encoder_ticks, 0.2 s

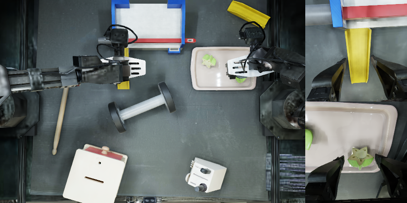R joints -39 -12 57 2 44 47, 120 -305 26, 0 0 -100, 7 -100 0, 60. L joints 13 19 18 19 52 -90, 136 91 24, 25 1 -97, 1 -100 -1, 51. Camera -1 1 854, 3 -1 -100, 1 -100 1
1600,1912,2701,2068,2547,2580,60,2198,2264,2251,2265,2639,1022,51

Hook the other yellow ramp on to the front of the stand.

1601,1887,2693,2066,2579,2580,61,2199,2242,2245,2257,2659,1039,52
